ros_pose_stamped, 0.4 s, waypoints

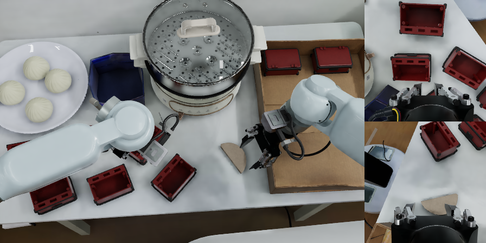R 405 -180 76, -10 36 -93, 97 26 0, 64. L 448 128 123, 23 12 -97, -75 65 -10, 27. Camera 91 18 1094, 39 -3 -92, -8 -100 0
right_pose: {position: {x: 0.4054, y: -0.1799, z: 0.0756}, orientation: {x: -0.598, y: -0.778, z: -0.116, w: 0.153}}
right_gripper: {position: 0.0642}
left_pose: {position: {x: 0.4478, y: 0.1281, z: 0.1226}, orientation: {x: -0.418, y: 0.899, z: 0.008, w: 0.132}}
left_gripper: {position: 0.0266}

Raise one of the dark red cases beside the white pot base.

right_pose: {position: {x: 0.4065, y: -0.1803, z: 0.0754}, orientation: {x: -0.617, y: -0.763, z: -0.120, w: 0.149}}
right_gripper: {position: 0.0625}
left_pose: {position: {x: 0.4563, y: 0.1334, z: 0.0357}, orientation: {x: -0.414, y: 0.908, z: 0.026, w: 0.062}}
left_gripper: {position: 0.0251}
